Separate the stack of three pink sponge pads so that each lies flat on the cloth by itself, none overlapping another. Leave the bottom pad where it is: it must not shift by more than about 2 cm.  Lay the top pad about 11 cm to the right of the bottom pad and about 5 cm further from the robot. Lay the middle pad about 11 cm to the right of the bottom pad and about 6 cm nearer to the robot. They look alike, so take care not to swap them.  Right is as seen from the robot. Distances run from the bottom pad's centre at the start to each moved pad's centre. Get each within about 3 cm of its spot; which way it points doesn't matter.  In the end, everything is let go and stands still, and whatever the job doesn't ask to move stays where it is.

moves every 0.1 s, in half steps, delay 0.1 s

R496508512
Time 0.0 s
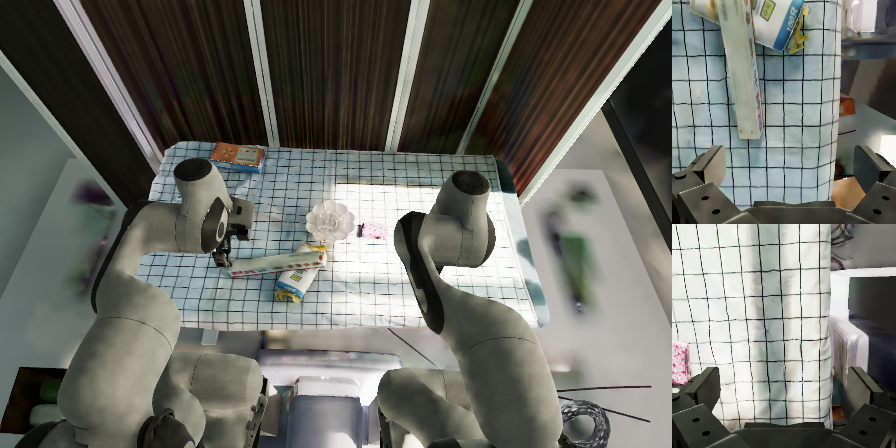C559 R561728362498600503493503400085e553645243 L433729367500600500497500400085e428646248

R491516523
R479536554500504500500
R473546574498506499500
R466560594498506499500
R465564602497506500500
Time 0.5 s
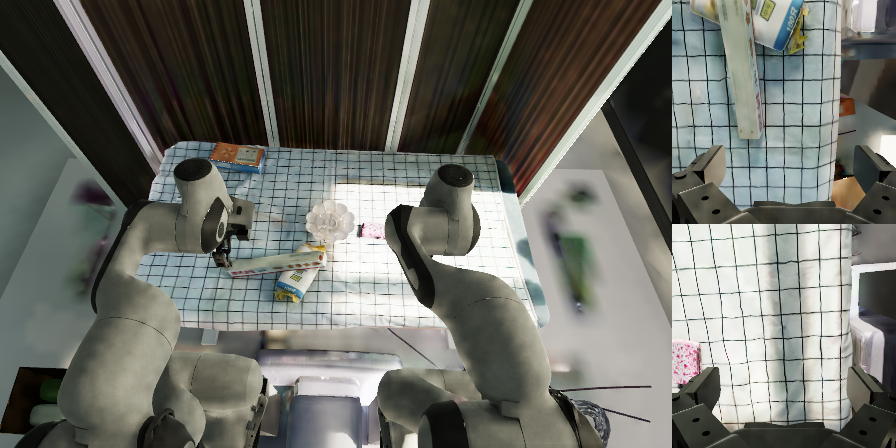C559 R556738376499600502489502401085e554640261 L433729367500600500497500400085e428646248

R463564606499506502500
R463564606498508499500
R461562605498508499500
R462564603498506499500
R467564604498506499500
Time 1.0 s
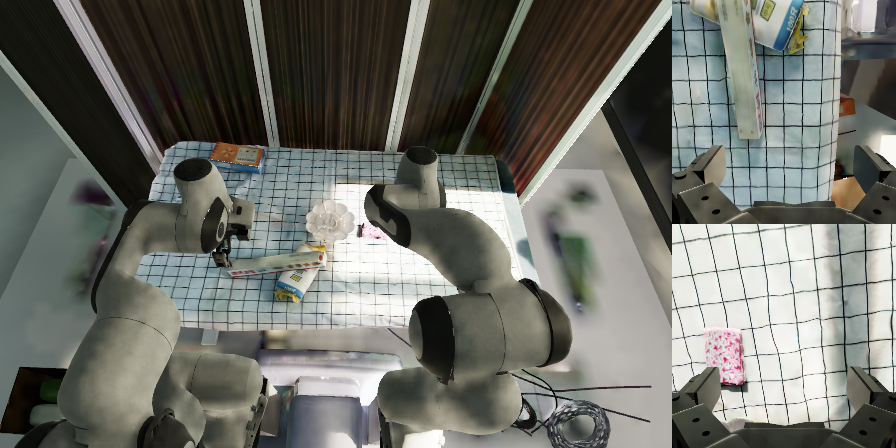C559 R547754401499600501484501401085e553639292 L433729367500600500497500400085e428646248

R468564602498506499500
R470554589498506499500
R475544575
R484526547500504497500
R488516531
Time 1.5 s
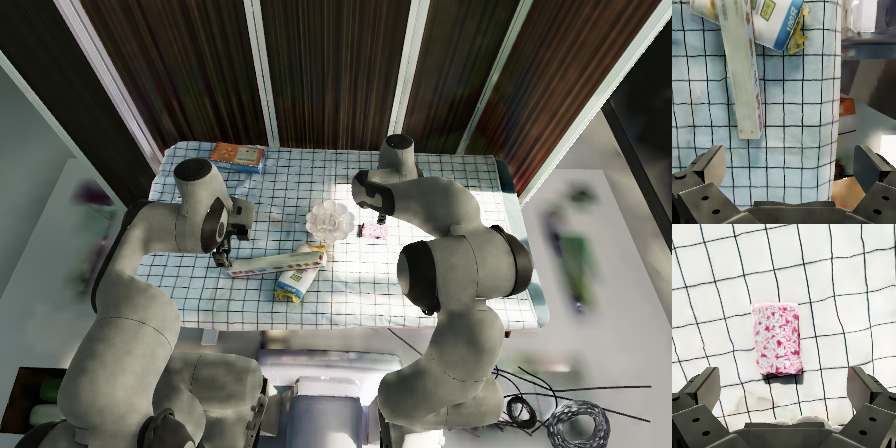C559 R539769423499600500479500402085e553648318 L433729367500600500497500400085e428646248

R496506512
R502502504
hold
hold
hold
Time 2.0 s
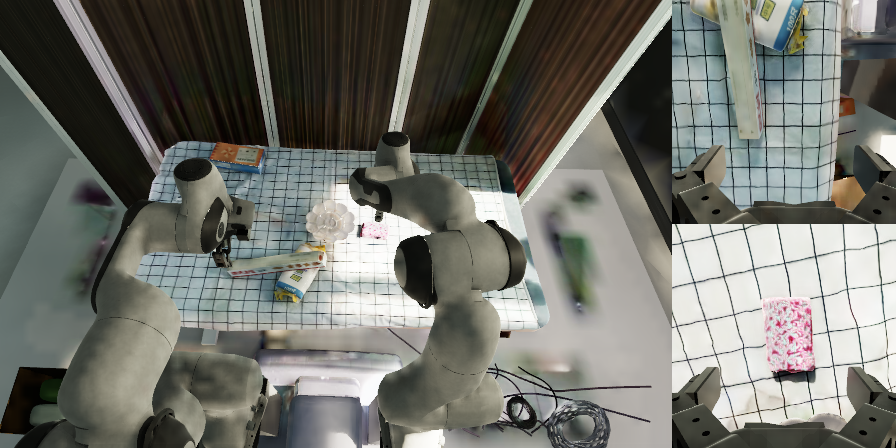C559 R538770426500600500478500403085e552651322 L433729367500600500497500400085e428646248

R498516499
R498532499500498500500
R497568498500496500500
R497594498500494500500
R497594498502494501500
R497580500503494500500
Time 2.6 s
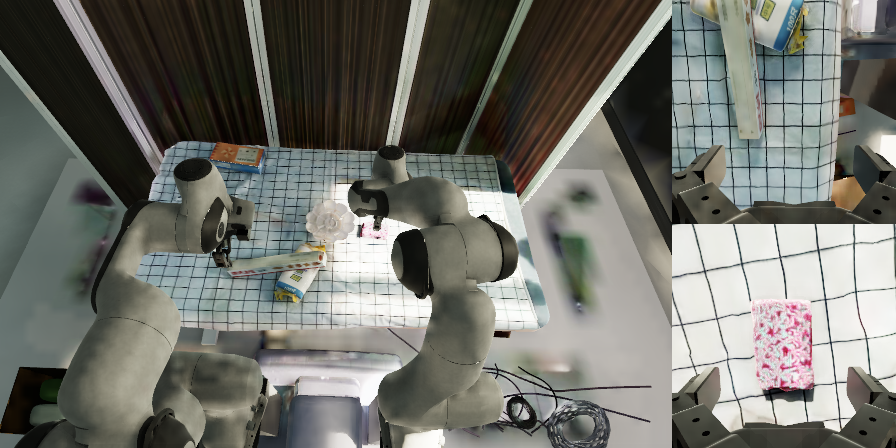C559 R537785424500600499481499402085e552655328 L433729367500600500497500400085e428646248

R500546500
R499530502500498500500
R500512503
R500504503
hold
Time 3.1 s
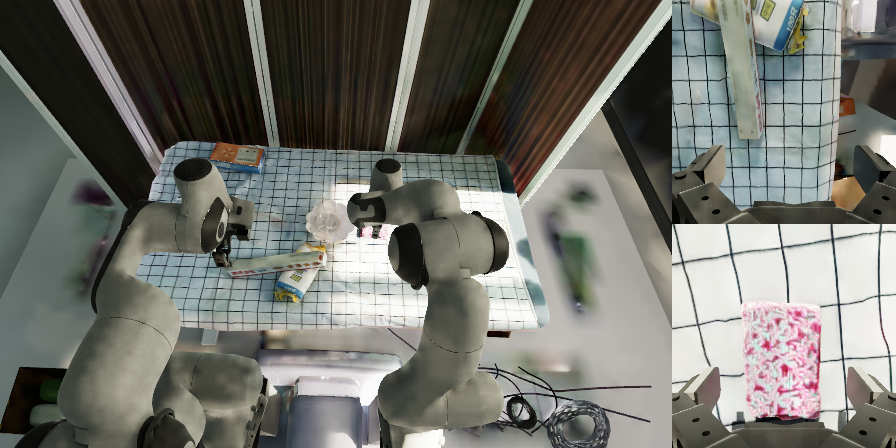C559 R537795424500600499484499401085e552660333 L433729367500600500497500400085e428646248

hold
hold
R502506501500498500489
R503512500500498500489
R504518501500498500492
R506518499
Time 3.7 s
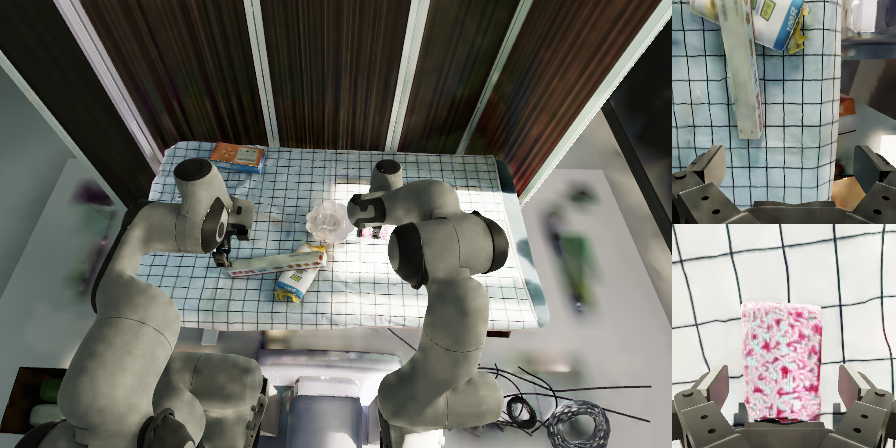C559 R537797424500600499485499401074e552660334 L433729367500600500497500400085e428646248

R504512501
R503506500
R503502500
hold
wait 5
R500502500500498500462
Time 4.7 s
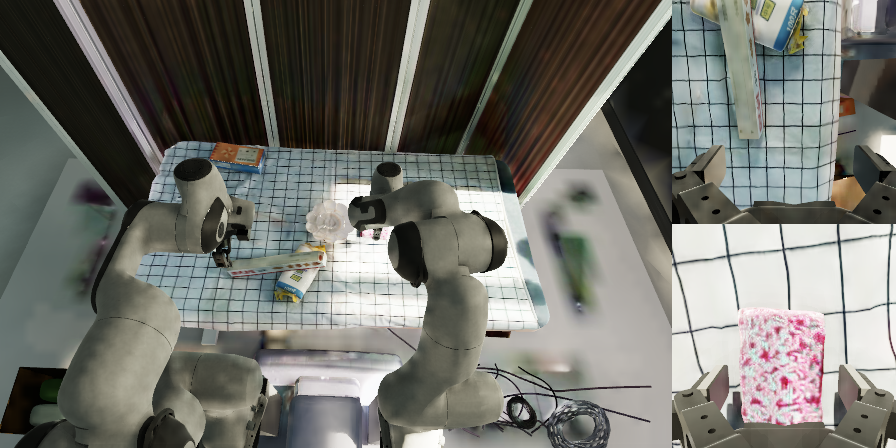C559 R538799424500600500485499401074e552661335 L433729367500600500497500400085e428646248

R500502500500498500462
R500502500500500500466
R499500502500500500476
R500500500500500500484
R500500500500500500485
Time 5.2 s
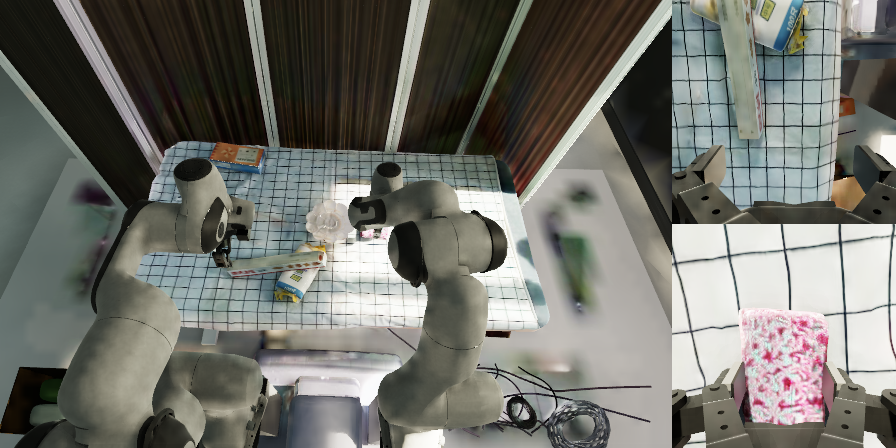C559 R538799424500600500486500401050e552661335 L433729367500600500497500400085e428646248

R500492500500500500486
R500486500500500500486
R506468502
R512456504
R539464515
R559482527
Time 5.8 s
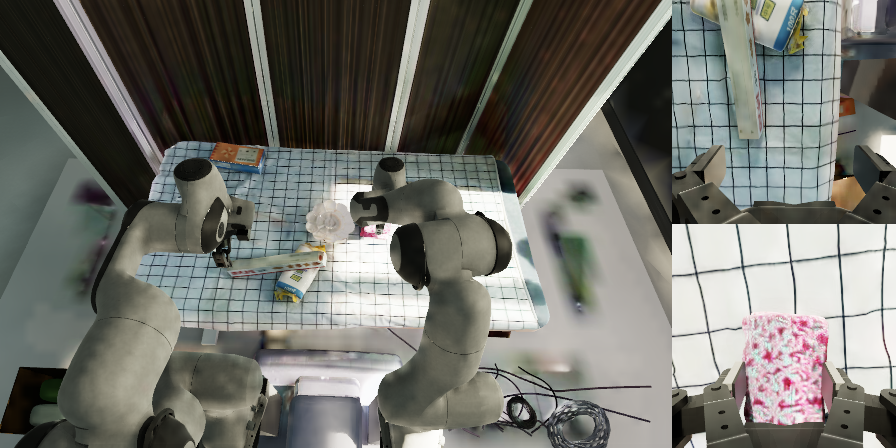C559 R542791426501600500486500401050e553659333 L433729367500600500497500400085e428646248

R558500526
R538504519
R505500506
R498498503
hold
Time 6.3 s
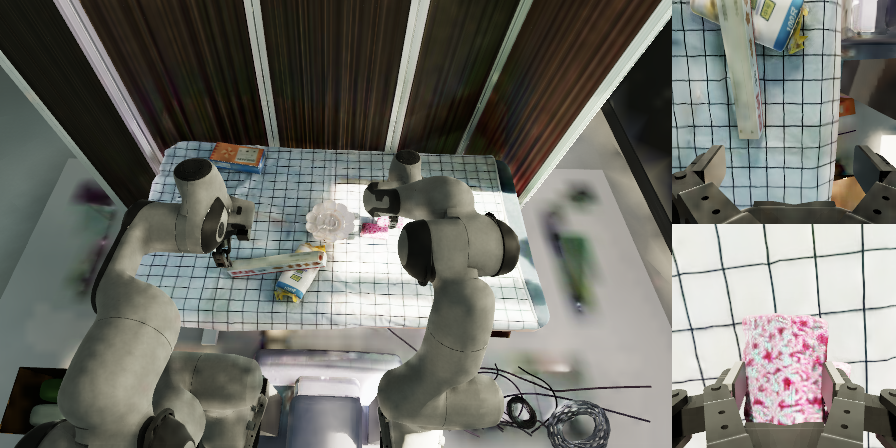C559 R551792430500600500486500401050e557660334 L433729367500600500497500400085e428646248

hold
R511500505
R525502513
R552508524
R564512530
R555522526
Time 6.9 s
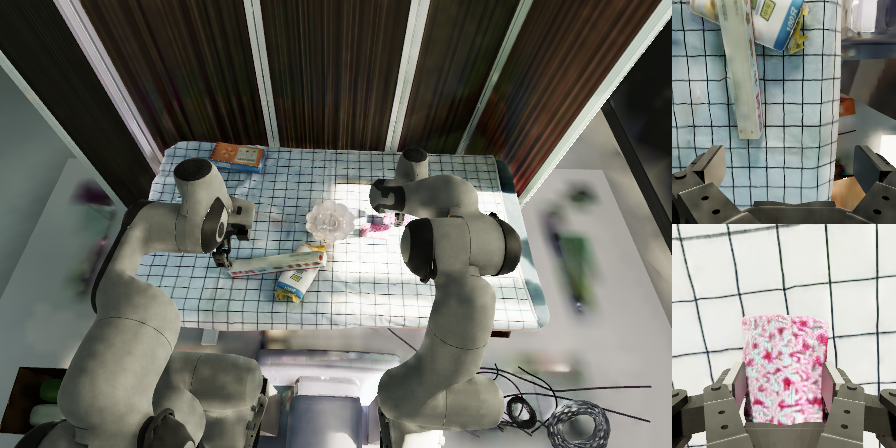C559 R561793434500600500486500401050e559663337 L433729367500600500497500400085e428646248

R537530521
R514534512
R507532507
R503522502
R500512503
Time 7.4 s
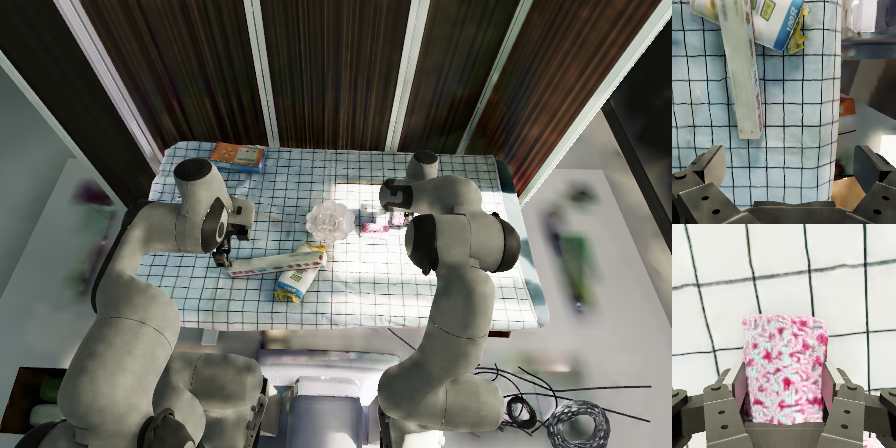C559 R566801436500600499486499401050e562669341 L433729367500600500497500400085e428646248

R500504503502500501524
R499500502500500500524
R500500500500500500524
R498500499500500500514
R500500500500500500506
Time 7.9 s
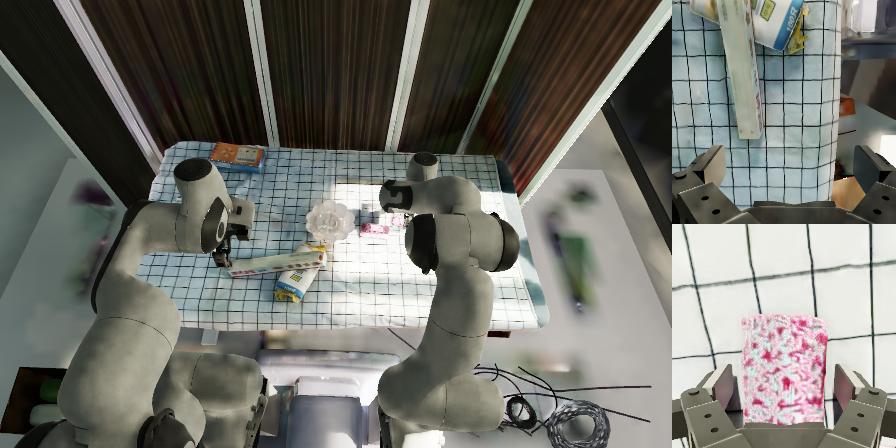C559 R566802437500600500486500401072e562669342 L433729367500600500497500400085e428646248

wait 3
R497490500
R496478499
R476464488
R456458476
R428476464
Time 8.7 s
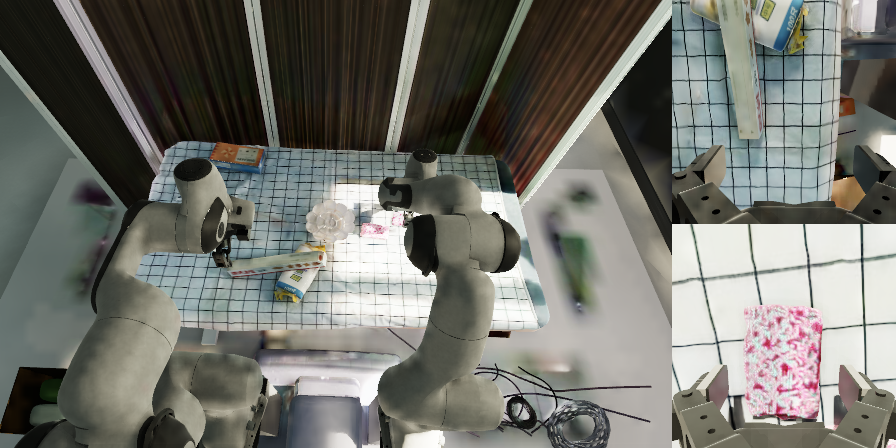C559 R563797436500600500486500401075e560667340 L433729367500600500497500400085e428646248

R417494459
R424504462
R435500467
R451500473
R456508476
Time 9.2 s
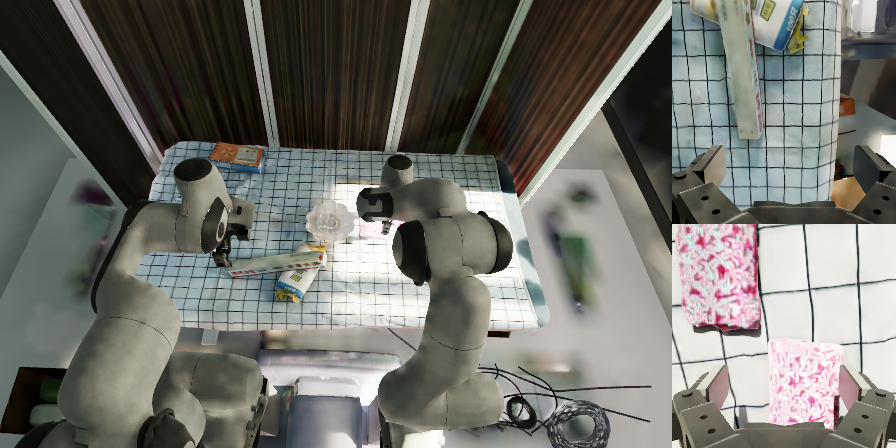C559 R543795426500600499486499401075e553661335 L433729367500600500497500400085e428646248

R470520484
R481524492
R494520498
R499514502
R500504503
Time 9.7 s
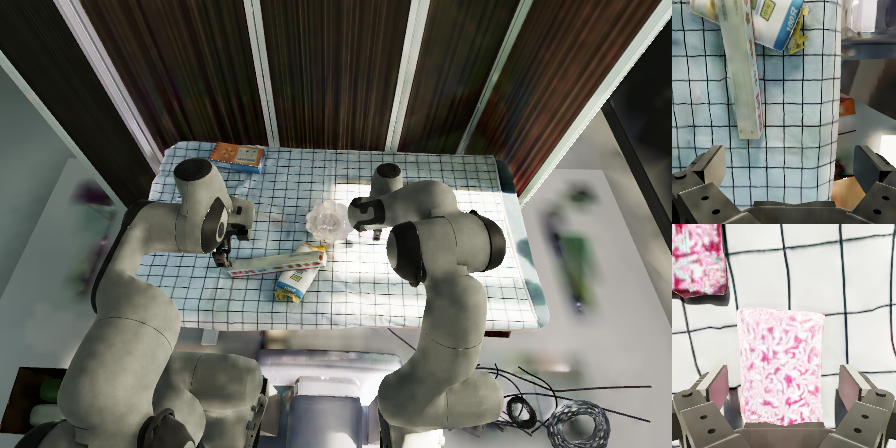C559 R538800424500600500486500401075e551662335 L433729367500600500497500400085e428646248

hold
hold
hold
R500500500500500500462
R500500500500500500462
R500500500500500500465
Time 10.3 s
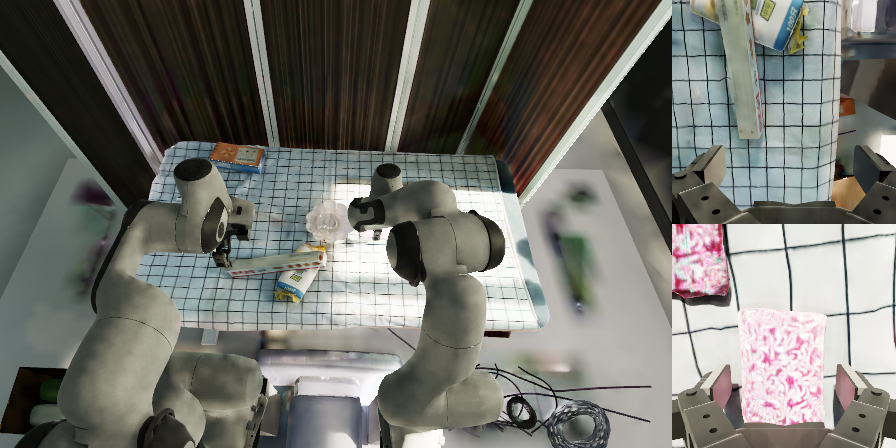C559 R538800424500600500486500401066e551662336 L433729367500600500497500400085e428646248

R500500500500500500475
R500500500500500500484
R500500500500500500485
R500494500500500500486
R500486500500500500486
R506468495
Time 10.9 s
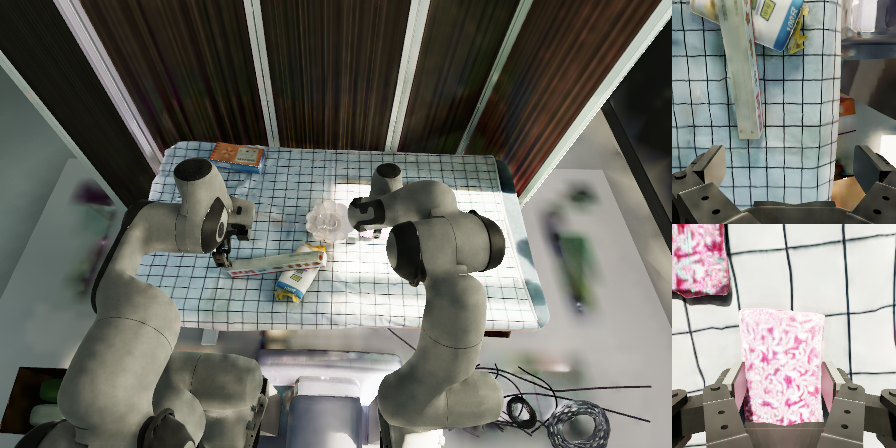C559 R538800424500600500486500401050e552662335 L433729367500600500497500400085e428646248

R512454489
R538464473
R559482461
R555500463
R537498475
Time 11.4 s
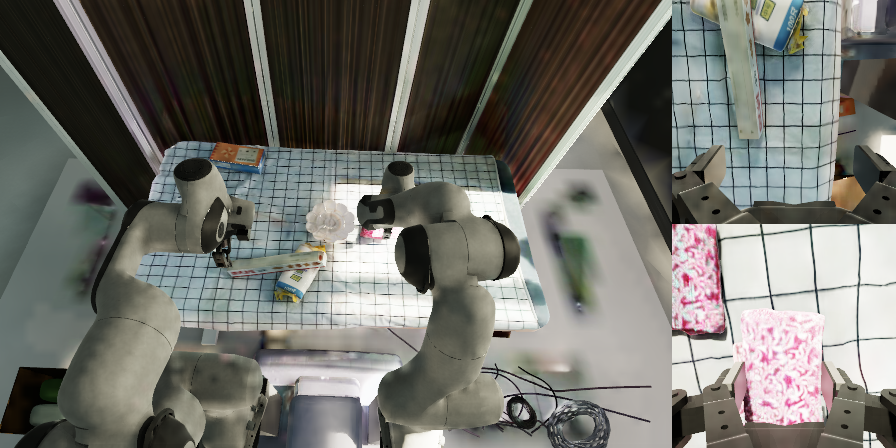C559 R548793419501600499486500401050e554656330 L433729367500600500497500400085e428646248

R508496489
R501496496
hold
hold
hold
R511500491
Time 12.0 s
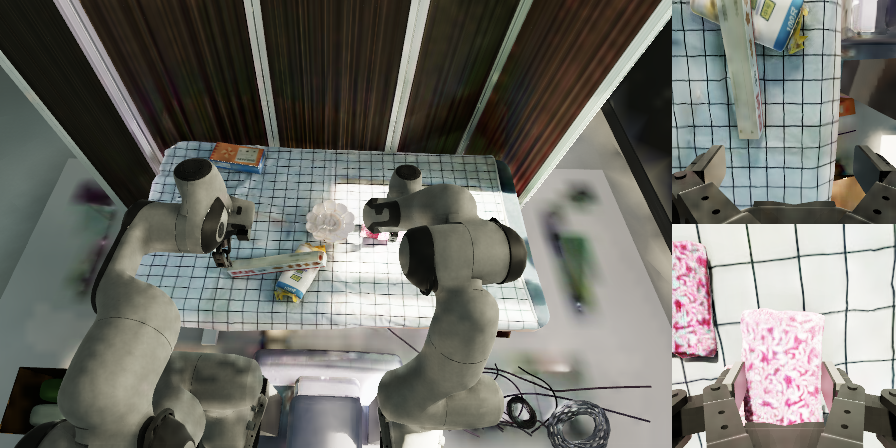C559 R550793417500600500486500401050e556655328 L433729367500600500497500400085e428646248

R526502484
R547504472
R558506465
R552516468
R540524474
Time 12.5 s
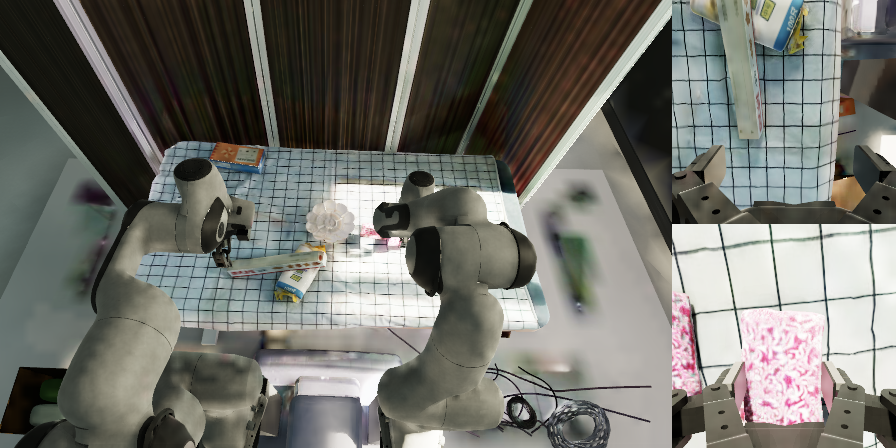C559 R562795410500600500486500401050e559654326 L433729367500600500497500400085e428646248

R519530487
R510530492
R504522498
R502514501
R502504501500500500524
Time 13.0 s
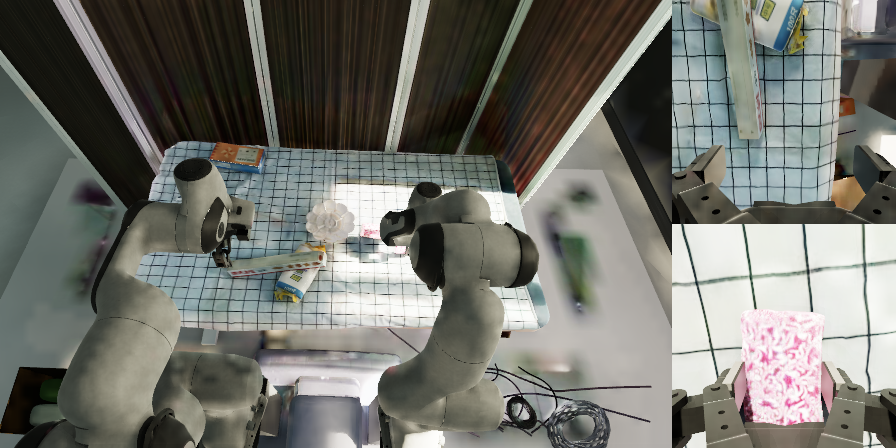C559 R565801408500600500486500401050e561655328 L433729367500600500497500400085e428646248

R502502501500500500524
R500502500500500500524
R500502500500500500514
R500500500500500500505
hold
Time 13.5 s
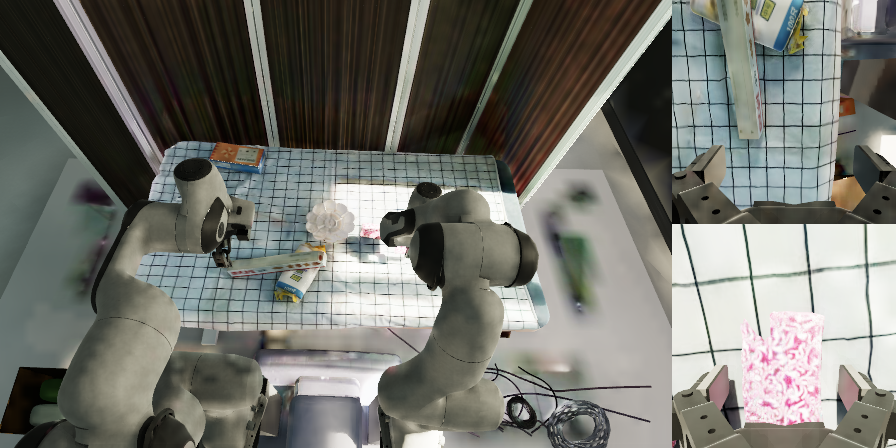C559 R565801408500600500486500401074e561655328 L433729367500600500497500400085e428646248

hold
R500486500500500500511
R500472500500500500511
R494438505500500500508
R489416512
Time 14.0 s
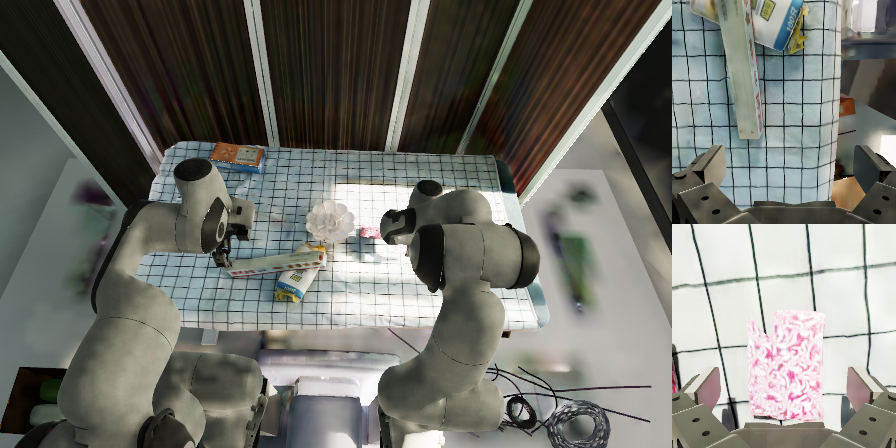C559 R565797409500600500486500401085e560654326 L433729367500600500497500400085e428646248

R475400532
R467398550
R465410554
R471422545
R484450526
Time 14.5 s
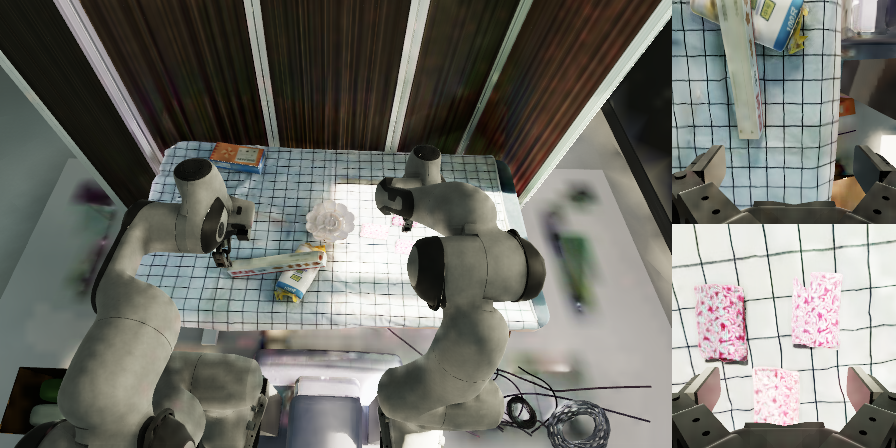C559 R558772420500600501486501401085e557648318 L433729367500600500497500400085e428646248

R489468516
R495490504
hold
hold
hold
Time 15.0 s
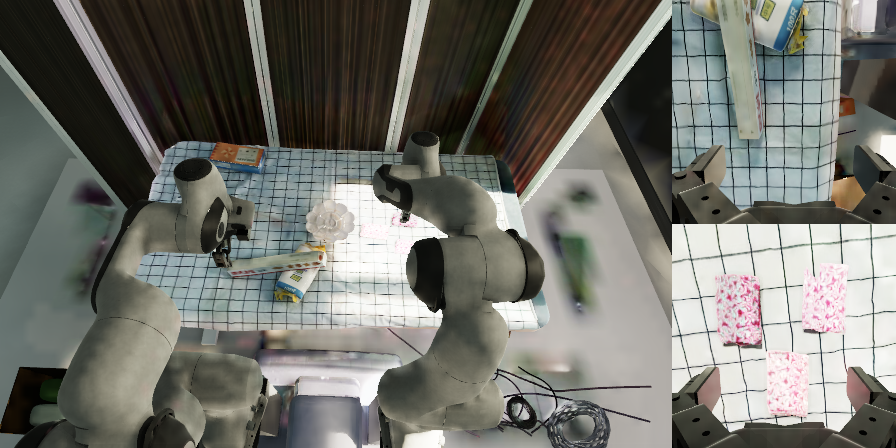C559 R557766423500600500486500401085e557648318 L433729367500600500497500400085e428646248

hold
hold
hold
hold
hold
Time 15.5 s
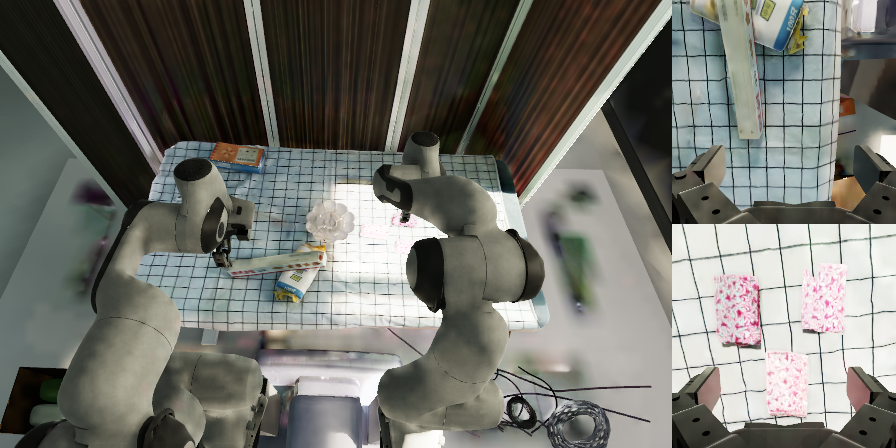C559 R557766423500600500486500401085e557648318 L433729367500600500497500400085e428646248

hold
hold
hold
hold
hold
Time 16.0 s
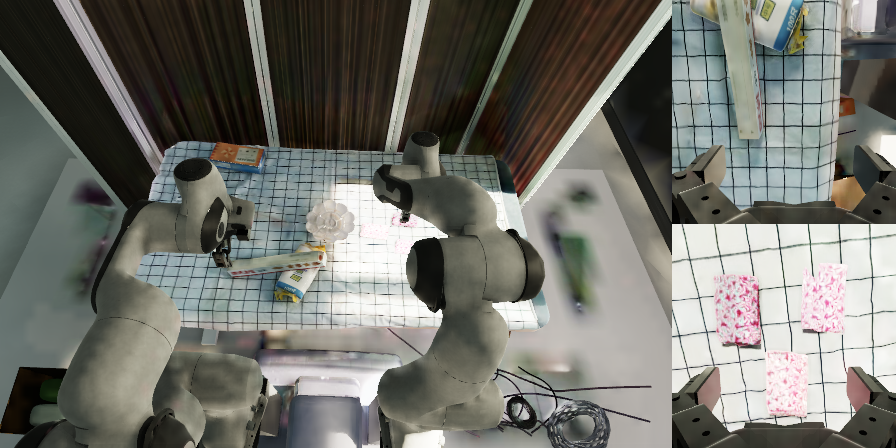C559 R557766423500600500486500401085e557648318 L433729367500600500497500400085e428646248

done
